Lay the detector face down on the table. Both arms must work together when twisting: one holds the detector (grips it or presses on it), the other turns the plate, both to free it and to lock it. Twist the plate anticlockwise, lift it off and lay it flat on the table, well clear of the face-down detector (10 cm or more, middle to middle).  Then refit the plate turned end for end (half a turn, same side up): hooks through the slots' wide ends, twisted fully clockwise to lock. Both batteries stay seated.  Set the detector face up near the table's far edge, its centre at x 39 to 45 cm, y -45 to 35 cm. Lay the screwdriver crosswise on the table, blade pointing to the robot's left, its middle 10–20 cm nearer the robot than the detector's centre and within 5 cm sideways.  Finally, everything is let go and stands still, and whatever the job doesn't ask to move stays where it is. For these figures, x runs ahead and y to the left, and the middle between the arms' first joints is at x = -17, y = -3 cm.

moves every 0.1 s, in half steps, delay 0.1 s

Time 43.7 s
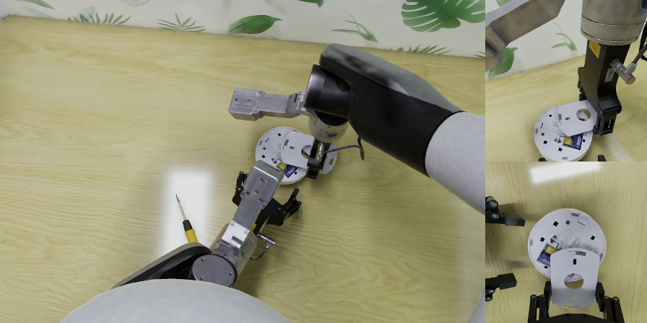C573 R531764332501600501525499597058e570650282 L512762319540557572587500451069e416732237

R559508491499476504490 L488496500500508500500
R562512492500470502490 L483498507500512498500
R550508496500480498490e537516480 L482496513502510500500
R532516499500480500490e532532485 L482494517502510500500
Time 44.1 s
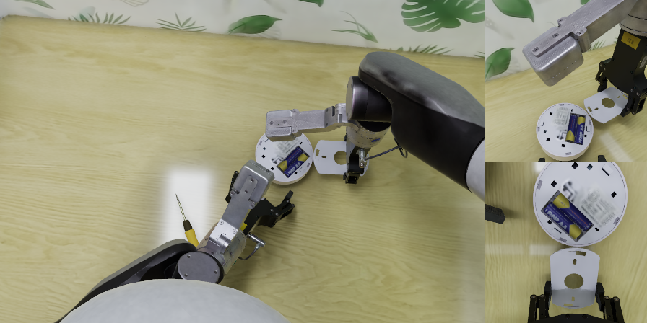C573 R544766330501600501505499600058e579651278 L509762319544557569584499446069e411731238

R518530499501478504490 L484494517502514500500
R518530497500482500490 L479494520502512502500
R512524500500488500490 L480494517500510502500
R507520503500490500490e513532494 L484494515500510500500
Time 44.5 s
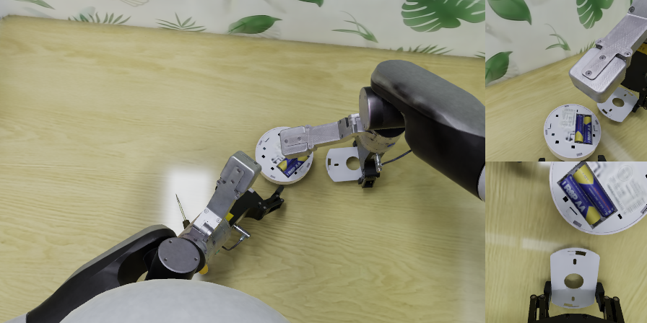C573 R549771330500600500492500600058e583656276 L506762322550557565580499439069e404729242

R505516503502492500490e515534492 L484494515502510500500
R498512500500496502490 L488494512502508500500
R498508502 L489494510502506500500
R497506507 L491494509500506500500
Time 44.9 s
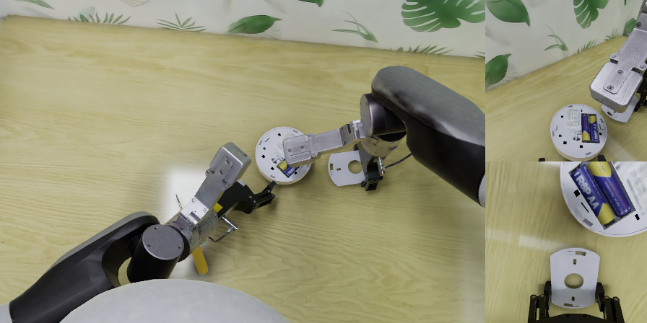C573 R550774329501600500487500599058e585661276 L503761324554557562576500435069e400726245

R497506505e506516497 L491496509500506500500
R497504505e507516495 L495496507
R496504503 L496498503
R499502504502500502514
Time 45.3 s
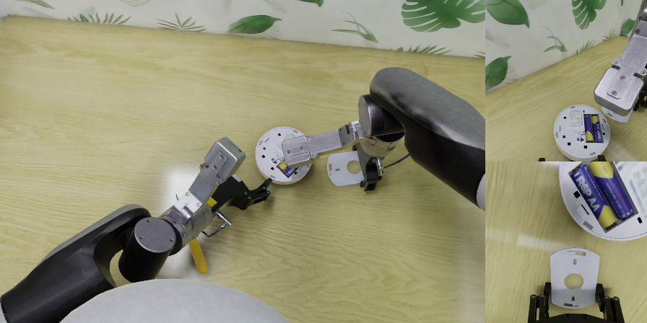C573 R550776330501600500486500599058e585663275 L502761325555557561574500433069e398725246

R500504502502500500512
R500504502500500500511
hold
hold
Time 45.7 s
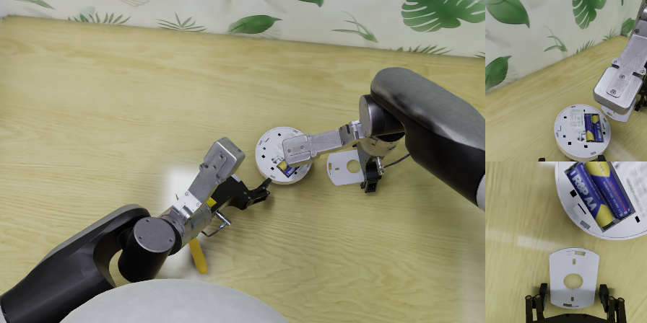C573 R550776330500600501486499599069e585664275 L502761325555557561574500433069e397725246

hold
hold
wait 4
R500500498500500500460
R500500498500500500460
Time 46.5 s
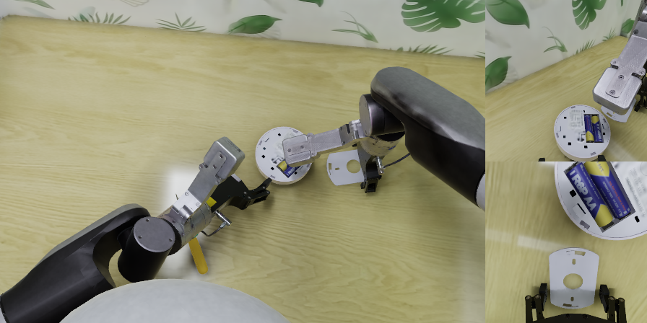C573 R550776330500600501486500599065e585664275 L502761325556557561574500432069e397725246

R500500500502500500460
R500500500502500500460
R500500500500500500460
R500502500500500500460
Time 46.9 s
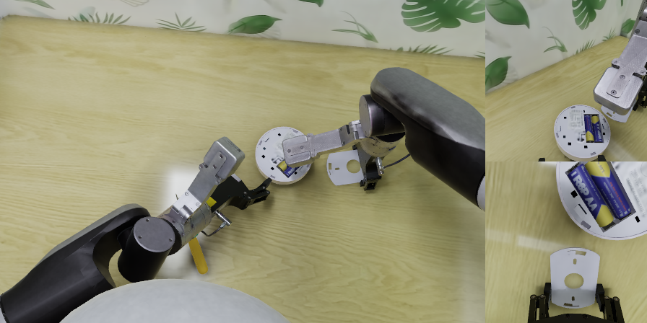C573 R550776330500600501486499599058e585663275 L502761325556557561574500432069e397725246

R500482500500484500490
R498462500500468500490
R499432506502462502490
R500418510502462502490
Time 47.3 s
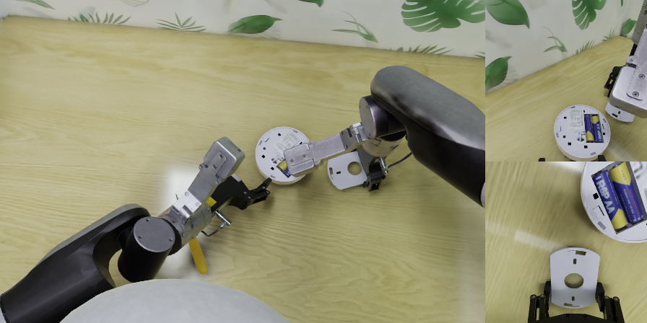C573 R550772329500600500472500596058e586661275 L502761325556557561574500432069e397725246

R502444510502440500490e514478486
R500476510504416499490e507498493
R496496501500410502490
R498496502500412502490
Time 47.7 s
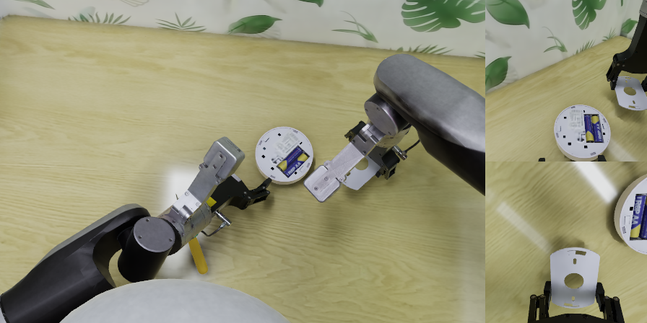C573 R550764329500600500429500570058e587656273 L502761325556557561574500432069e397725246

R499494506500410500490
R497494507500410500490
R497494505502410502490e504516497
R497494505500410502490e511524494
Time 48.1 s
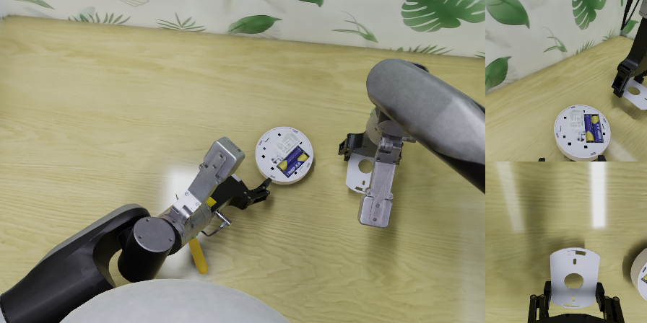C573 R550763330500600500401500510058e586656274 L502761325556557561574500432069e397725246

R494498499498412502490
R494498501498412502490
R470498505498438502490
R447496508498458502490e460480529
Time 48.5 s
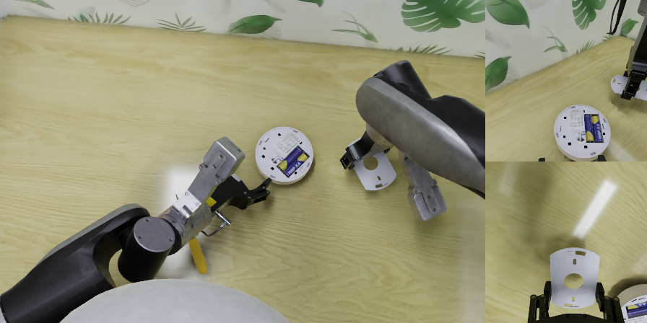C573 R550763330500600500411500454058e587660274 L502761325556557561574500432069e397725246

R425496514500472502490e439466540
R429490523502474498490
R427492524502474500490
R424494522502474500490
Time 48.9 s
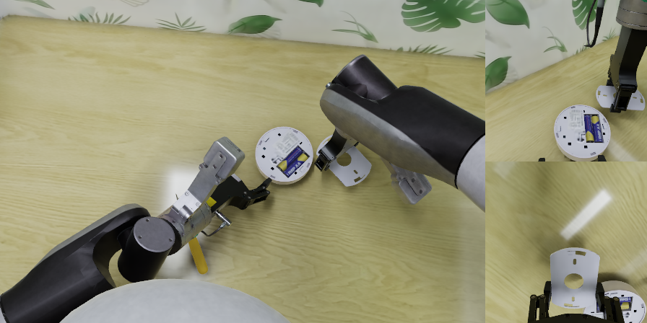C573 R537763332499600499424499435058e577657280 L502761325556557561574500432069e397725246

R426496518502474500490e428478530
R433498515500478500490e431476525
R458492517502484498490
R463496510502484500490
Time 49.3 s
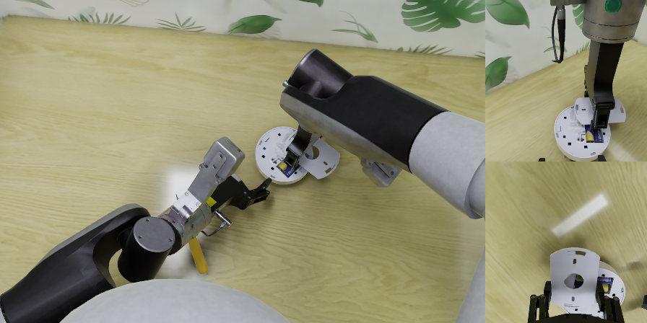C573 R524764335499600498435498424058e566655285 L502761325556557561574500432069e397725246

R466500503502482502490
R468500501502484502490
R474498502500486500490
R476498502500488500490
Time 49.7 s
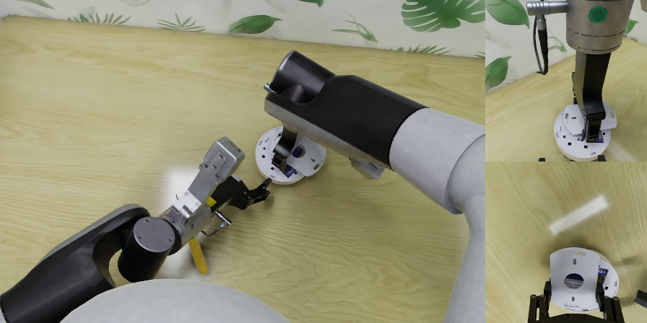C573 R518764335499600499444498417058e561655286 L502761325556557561574500432069e397725246

R485496504502492500490
R488498500502492500490
R487500496500490500490
R484500490500488502490
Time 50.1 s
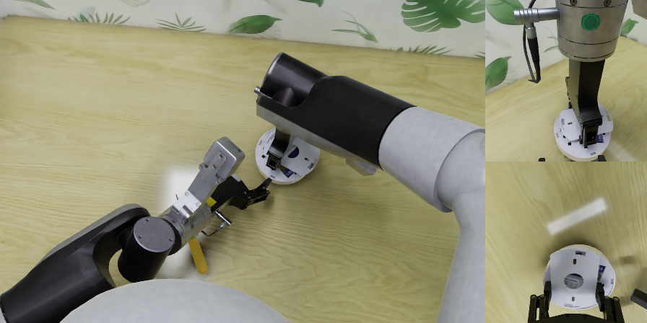C573 R516765335500600499449499414058e559655287 L502761325556557561574500432069e397725246

R487500494502488502490
R491498497500494500490
R496496501
R497494505
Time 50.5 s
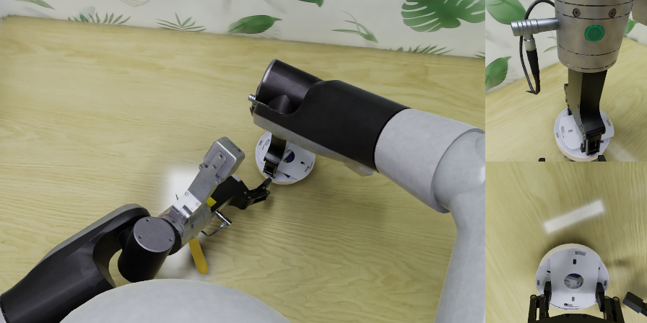C573 R514766333500600498454498411058e558654287 L502761325556557561574500432069e397725246

R498496502
R499496504
R498496502
R498496502
hold
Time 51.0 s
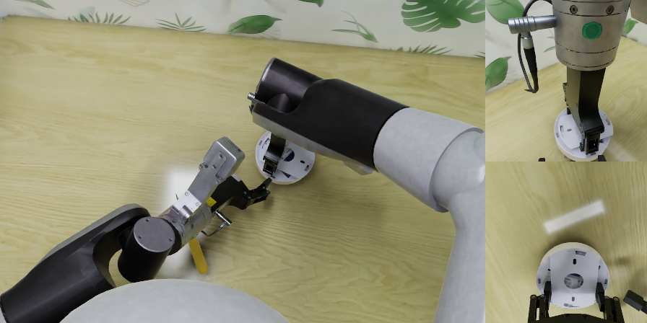C573 R514765333500600499454499411058e557654287 L502761325556557561574500432069e397725246

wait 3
R494502503500496500490 L507504507
R491506506500492500490 L514506512
R492508503 L519508515
R498508498e508516501 L520508513500498500500
